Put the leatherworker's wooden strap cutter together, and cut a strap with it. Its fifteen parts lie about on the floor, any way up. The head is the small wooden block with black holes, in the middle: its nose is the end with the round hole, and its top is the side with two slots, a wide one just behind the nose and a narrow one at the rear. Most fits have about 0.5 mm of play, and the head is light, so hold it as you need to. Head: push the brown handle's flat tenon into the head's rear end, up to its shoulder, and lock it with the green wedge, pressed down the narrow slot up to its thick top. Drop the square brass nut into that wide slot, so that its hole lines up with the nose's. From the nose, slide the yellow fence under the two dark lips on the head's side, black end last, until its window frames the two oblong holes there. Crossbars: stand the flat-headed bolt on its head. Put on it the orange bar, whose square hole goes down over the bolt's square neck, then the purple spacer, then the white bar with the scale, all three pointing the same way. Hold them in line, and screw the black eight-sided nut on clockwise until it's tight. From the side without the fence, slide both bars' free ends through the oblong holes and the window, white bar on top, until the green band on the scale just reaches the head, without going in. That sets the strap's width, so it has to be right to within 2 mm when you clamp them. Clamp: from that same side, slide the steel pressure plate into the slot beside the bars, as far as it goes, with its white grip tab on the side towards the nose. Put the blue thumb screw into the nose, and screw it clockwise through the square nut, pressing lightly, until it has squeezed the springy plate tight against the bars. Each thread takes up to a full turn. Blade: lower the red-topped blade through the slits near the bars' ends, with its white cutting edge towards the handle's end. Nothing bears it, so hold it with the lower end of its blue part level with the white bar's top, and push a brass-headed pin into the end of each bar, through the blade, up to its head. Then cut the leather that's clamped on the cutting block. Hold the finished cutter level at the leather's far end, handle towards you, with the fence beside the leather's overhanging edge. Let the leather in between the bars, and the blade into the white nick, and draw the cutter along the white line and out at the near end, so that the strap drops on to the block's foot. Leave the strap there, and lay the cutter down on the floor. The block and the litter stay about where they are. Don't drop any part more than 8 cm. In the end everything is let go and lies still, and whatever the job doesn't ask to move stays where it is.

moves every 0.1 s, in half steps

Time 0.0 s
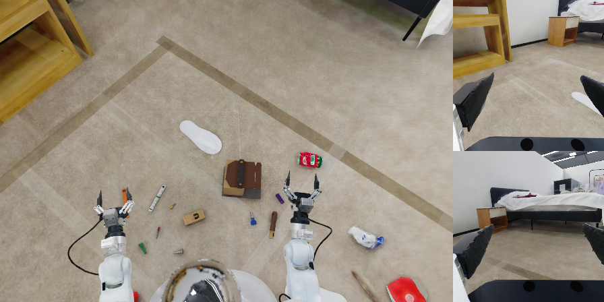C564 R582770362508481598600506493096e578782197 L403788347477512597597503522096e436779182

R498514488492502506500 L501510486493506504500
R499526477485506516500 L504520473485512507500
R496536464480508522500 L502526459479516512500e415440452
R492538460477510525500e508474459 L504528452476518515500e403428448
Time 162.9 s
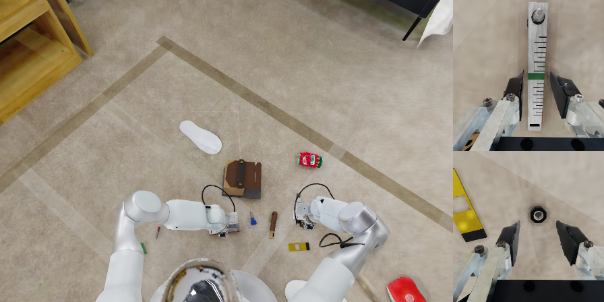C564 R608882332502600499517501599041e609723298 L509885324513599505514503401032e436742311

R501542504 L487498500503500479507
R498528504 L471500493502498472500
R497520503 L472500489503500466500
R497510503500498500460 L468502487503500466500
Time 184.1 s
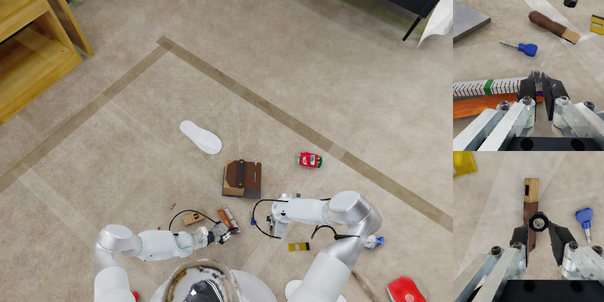C564 R568871328501600502401500516021e603715304 L527879324578553533545489411010e414767286

L497506503511510485500e508530472
L495506504514508486500e510534465
L494504508513502484500
L496504508513502484500
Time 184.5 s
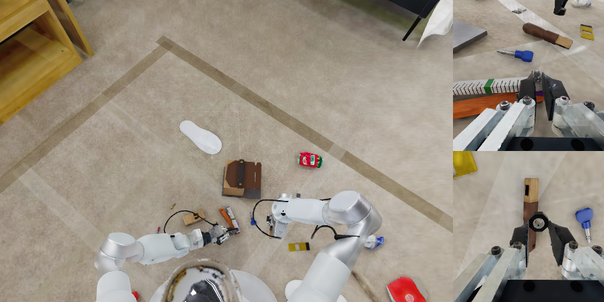C564 R568871328501600502401500516021e603715304 L528879324585542532539491408010e416772281

L498506507513500484500
L497508505513498484500e527550443
L495508504506498492500e512536453
L490506513
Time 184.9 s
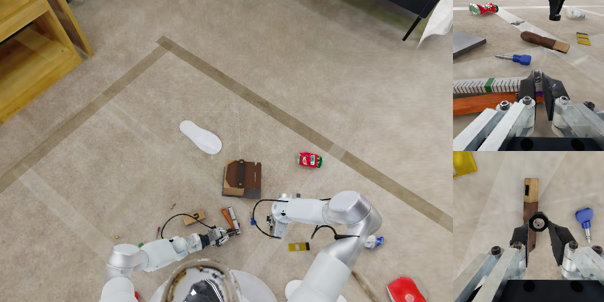C564 R568871328501600502401500516021e603715304 L528880324589531535538494408010e421780273

L496498514
L498500504
hold
hold
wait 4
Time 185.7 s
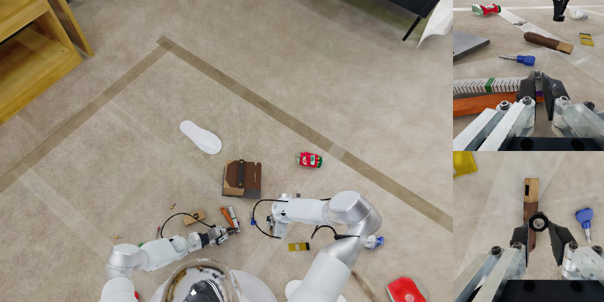C564 R568871328501600502401500516021e603715304 L528880325588531535539494408010e420780273

L487498500501498502500
L475496498503496500500
L465498496500494500500
L464498494500492500500e466506460
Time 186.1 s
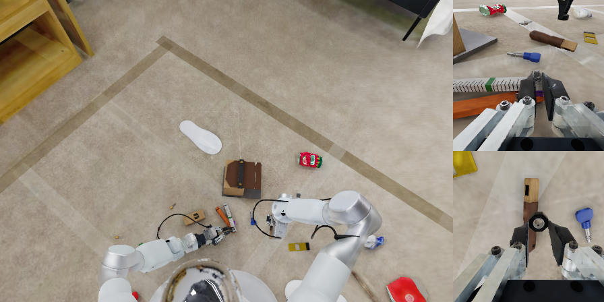C564 R568871328501600502401500516021e603715304 L522880326587531538541496409010e417779271

L464498494500492500500e467510455
L462498498499488498500
L469498500502492499500
L475502495502494499500
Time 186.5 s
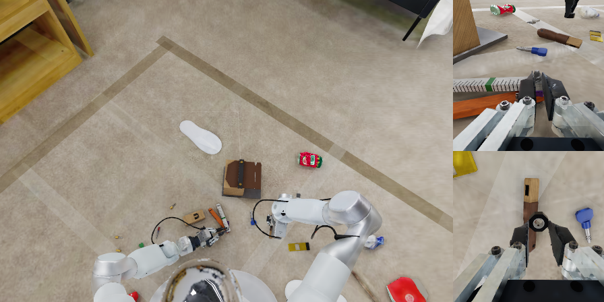C564 R568871328501600502401500516021e603715304 L515879326585530544547497412010e412780265

L486504496500496500514e492508472
L495502497500500500511e496508477
L498498501499498498508
hold
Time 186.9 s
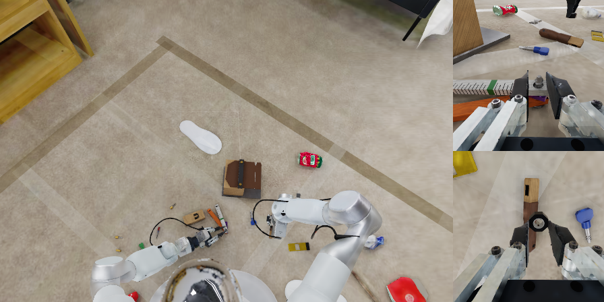C564 R568871328501600502401500516021e603715304 L514880326584530545548497412020e411781262

L499502496
L502502496
hold
L488488492
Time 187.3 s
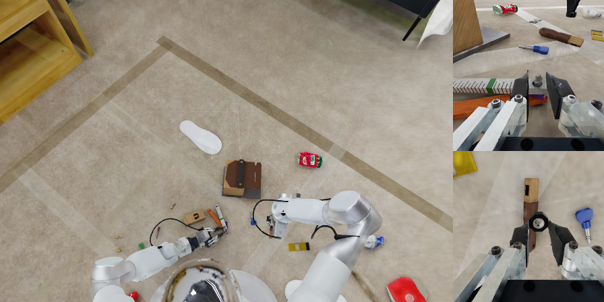C564 R568871328501600502401500516021e603715304 L514879325584530545548496412020e410780262

L474474485
L474478488504510507540
L489484493505518512540e466480497
L499484508506524516540e477482509
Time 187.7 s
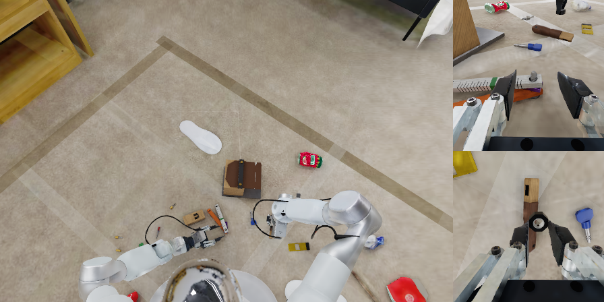C564 R568871328501600502401500516021e603715304 L509877322586536537539501408053e403776262

L499488514507526520523
L500488516510530521511
L502490512508530519500
L501496507507530520500
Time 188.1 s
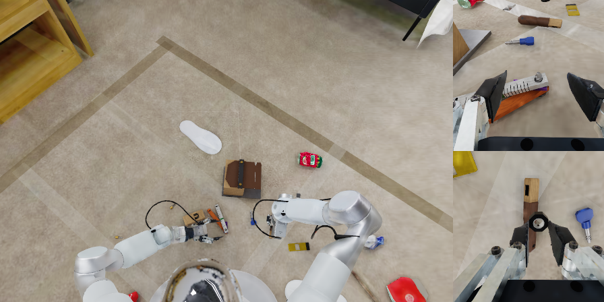C564 R568871328501600502401500516021e603715304 L509876324585548521519510402069e401771269

L499496508507530523500e499480533
L501494510508530522500e503480531
L502488514508530519500
L503492513508530522500
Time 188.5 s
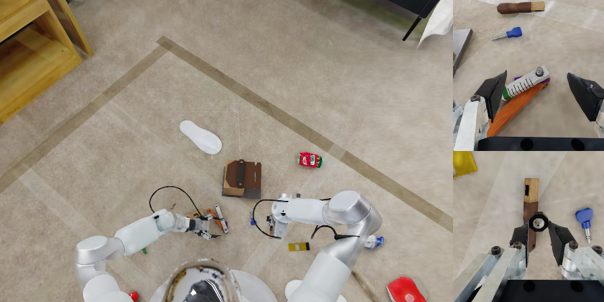C564 R568871328501600502401500516021e603715304 L507876326579561506494516402069e401766277

L505494512508530522500
L505494506507530520500
L502496509507530520500
L499496508508530522500
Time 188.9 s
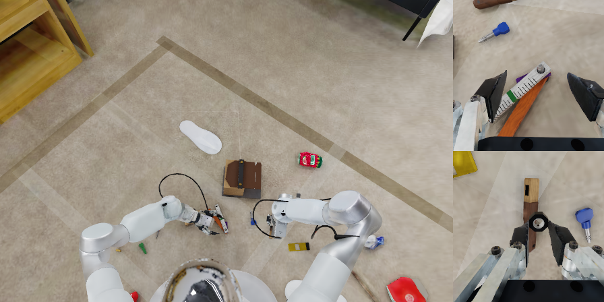C564 R568871328501600502401500516021e603715304 L507875327568573493470518406069e406761286

L499496511508530522500
L501496510508532522500
L501498510508530522500
L499498511507530523500e543486535
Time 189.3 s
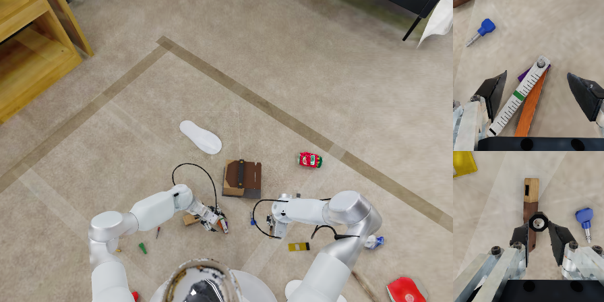C564 R568871328501600502401500516021e603715304 L507874329555582484450517415069e412757294

L496498511507530523500
L503494516507528520500
L499496514508530522500
L496500511508530522500
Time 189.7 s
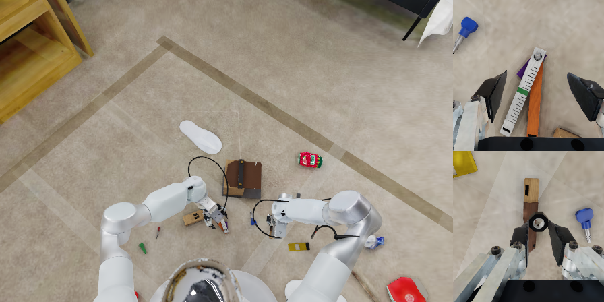C564 R568871328501600502401500516021e603715304 L506874331534591478428510431069e423754301

L496498511508530522500
L496498511507526520500
L499498511507522518500
L496500508503512510500
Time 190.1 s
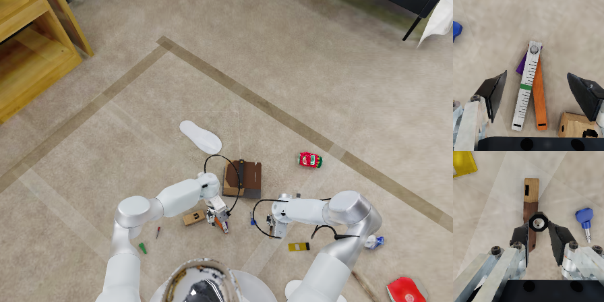C564 R568871328501600502401500516021e603715304 L505873332519595477417503444069e432751306

L497500505e506506498
L493502504e498508494
hold
hold
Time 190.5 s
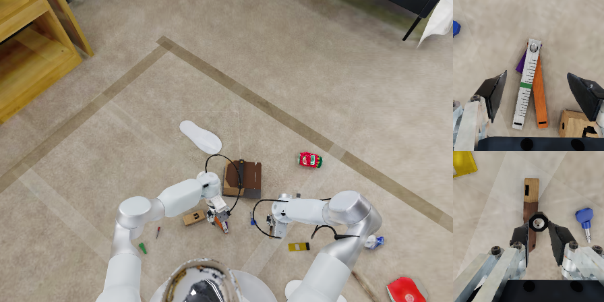C564 R568871328501600502401500516021e603715304 L505873333518596477416502445069e433752306

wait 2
L503512503503508500495
L505526503504516502495
L511536501503520503494
L510538502503520503494
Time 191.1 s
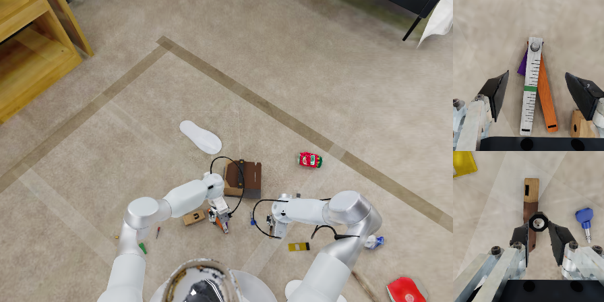C564 R568871328501600502401500516021e603715304 L507878334514596477410503456064e439754305

L504524505504510502494
L498520501501502502494
L499522498500502500495e512522487
L502524496e513526484
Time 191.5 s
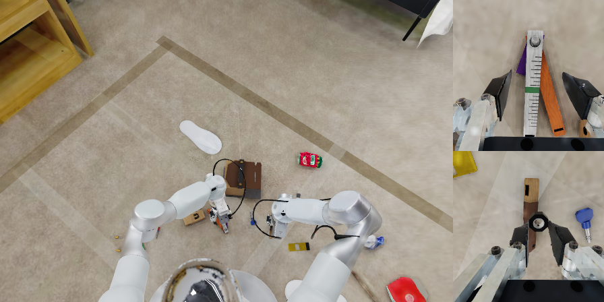C564 R568871328501600502401500516021e603715304 L506883334512597478409502459058e443756304

L506518495
L504514499
L504508499500500500495
L503502500500500500495
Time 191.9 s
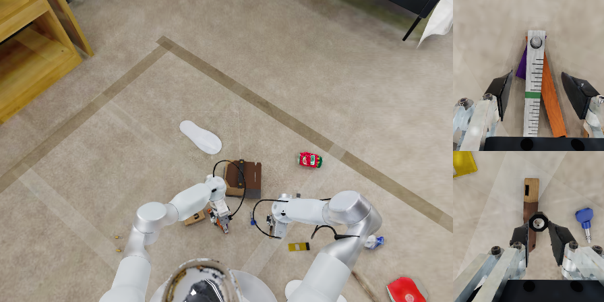C564 R568871328501600502401500516021e603715304 L507885334513597478409503459055e445758303

L503500500500500500494
L503500500500500500494
L503500500500500500494
L503500497500500500494
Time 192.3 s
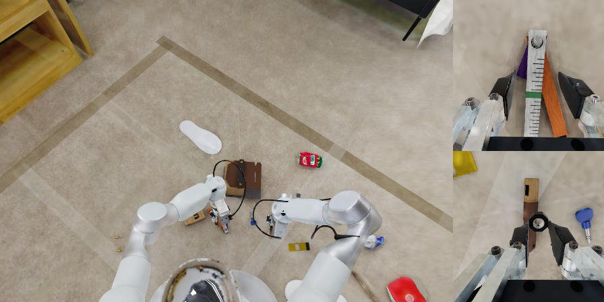C564 R568871328501600502401500516021e603715304 L507885334513597478409503459048e445758303

L502500499500500500494
L502500499500500500494
L502500499500500500494
L500500500500500500494
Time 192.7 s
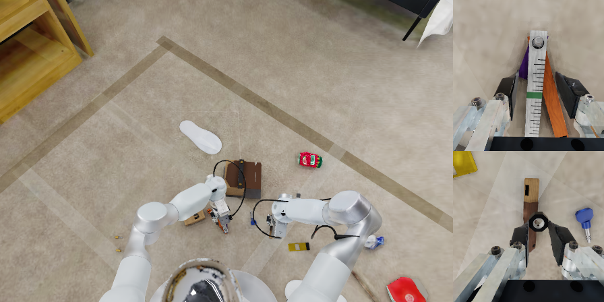C564 R568871328501600502401500516021e603715304 L507885334513597478409503459041e445758303

L500500500500500500494
L500500500500500500494
L500500500500500500494
L500500500500500500494
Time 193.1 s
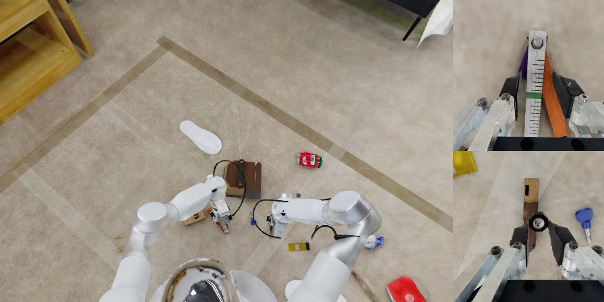C564 R568871328501600502401500516021e603715304 L507885334513597478409503459034e445758303

L500500500500500500494
L500500500500500500494
L500500500500500500494
L500500500500500500494
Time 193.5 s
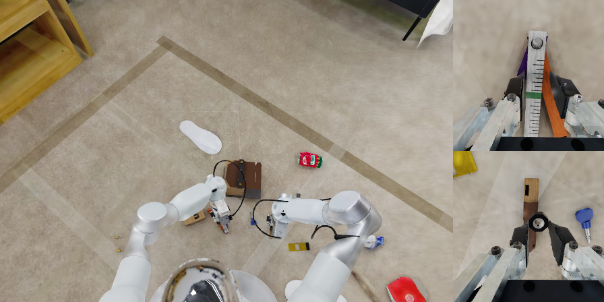C564 R568871328501600502401500516021e603715304 L507885334513597478409503459028e445758303

L500500500500500500494
L500500500500500500494
L500500500500500500494
L500500500500500500494
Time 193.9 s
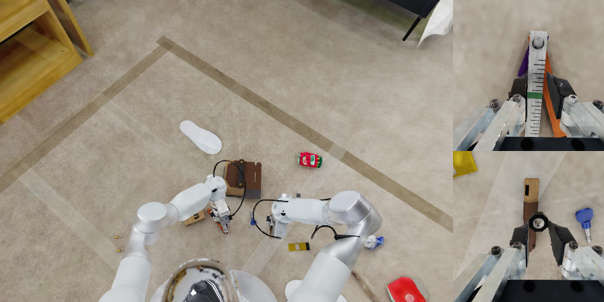C564 R568871328501600502401500516021e603715304 L507885334513597478409503459021e445758303

L500500500500500500494
L500500500500500500494
L500500500500500500494
L500500500500500500495
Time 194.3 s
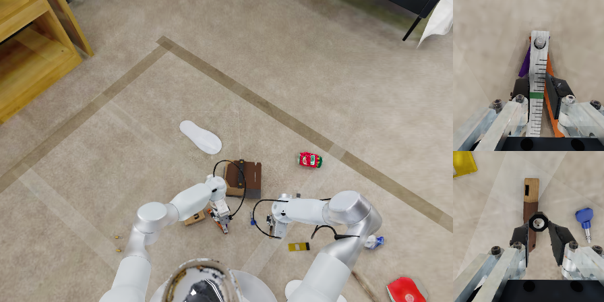C564 R568871328501600502401500516021e603715304 L507885334513597478409503459018e445758303

L500500500500500500495
L500500500505500503507
L500502500510500505500
L499502498511498504500
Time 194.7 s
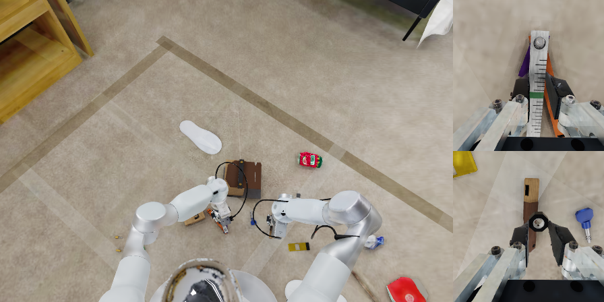C564 R568871328501600502401500516021e603715304 L507885334511598482409502458018e444758303

L497500497508494504500
L495500494504490502500
L493500495500484500500e476516487
L492502496500482500500e473518484
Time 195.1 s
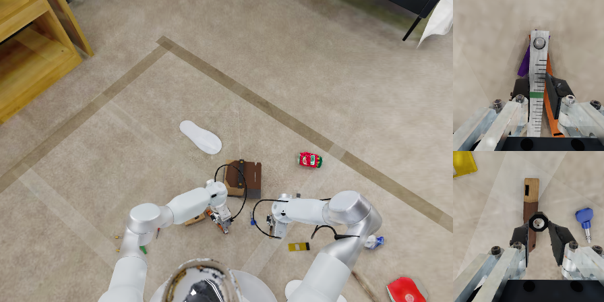C564 R568871328501600502401500516021e603715304 L506885334510598486412502452018e440759302

L495502497500480500500
L496502495500480500500
L493502495499482498500
L493502495499482498500
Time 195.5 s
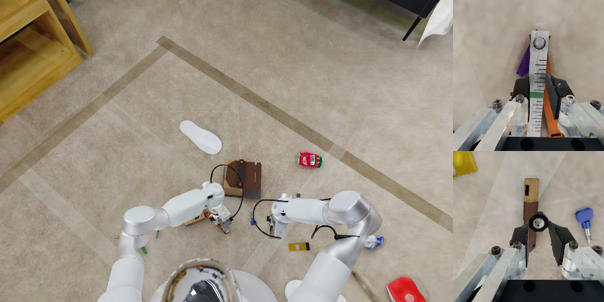C564 R568871328501600502401500516021e603715304 L505885333513598487421503439018e435761300

L493502495500480500500
L495502497500488500500
L496502495
L496502498
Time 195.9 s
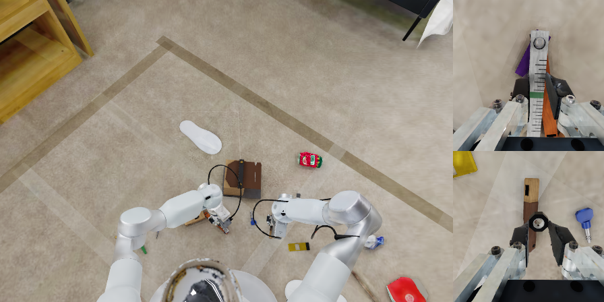C564 R568871328501600502401500516021e603715304 L505885332514598488425503434018e433761299

L496502498
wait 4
L497498500503500503505
L497496500507500505500
L500496500509502508500
L500496503509502508500
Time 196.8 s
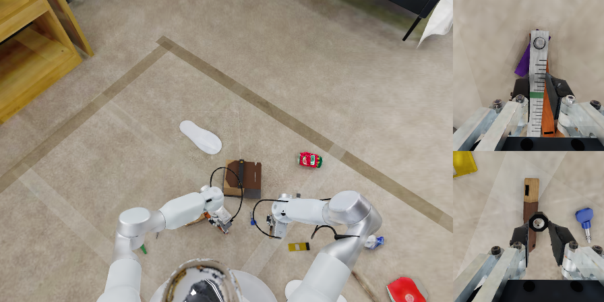C564 R568871328501600502401500516021e603715304 L504884332510599493426503433018e432761299

L501496502508502506500
L501496502508500506500
L501498502505494503500
L500498500503490500500
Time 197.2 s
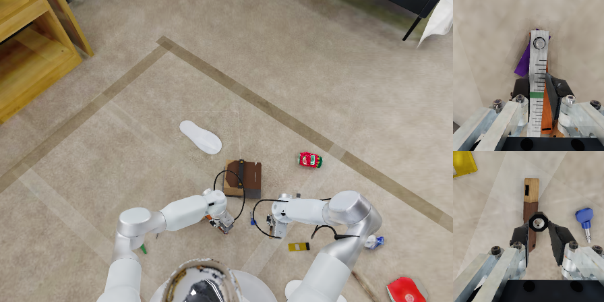C564 R568871328501600502401500516021e603715304 L504884332507600497427503431018e432761299

L499498498500486500500
L499498498500486500500
L500498500500486500500e490514485
L500498500500486500500e490514485
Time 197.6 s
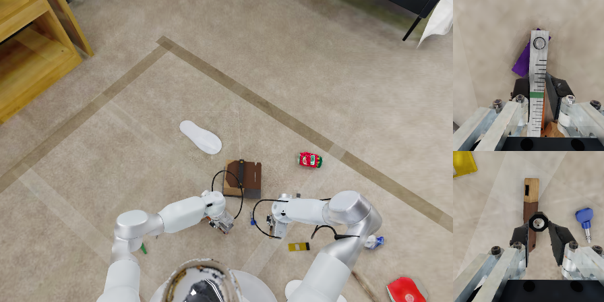C564 R568871328501600502401500516021e603715304 L503884331506600498435502424018e430763297

L502498499502492499500
hold
L504496502
L503496503
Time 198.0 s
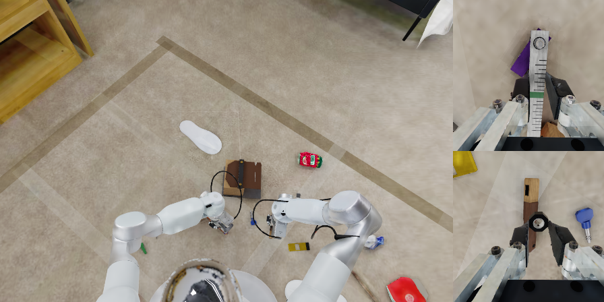C564 R568871328501600502401500516021e603715304 L502884331507600498436503423018e429764296

L503498503
L503498503
L503498503
L503498503
L503498503
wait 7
L500500500500500500540
L500500500500500500540
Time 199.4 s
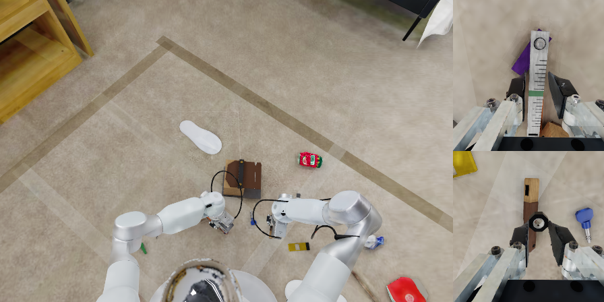C564 R568871328501600502401500516021e603715304 L503884331507600498436503423035e429764296

L500500500500500500540
L500500500500500500530
L500500500500500500518
L500500500500500500509
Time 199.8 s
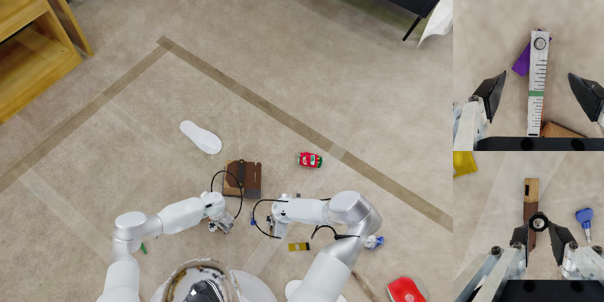C564 R568871328501600502401500516021e603715304 L503884331507600498436503423072e429764296

hold
hold
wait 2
L502508496493500495500
L506514492488502489500
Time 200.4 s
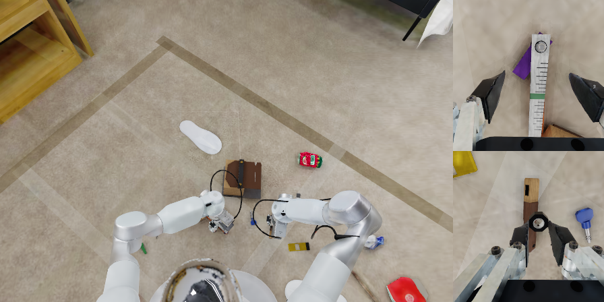C564 R568871328501600502401500516021e603715304 L504884331510599495435503424073e429764296

L504520492487502488500
L502520490488500489500
L500514494494498492500
L497508497497500497495
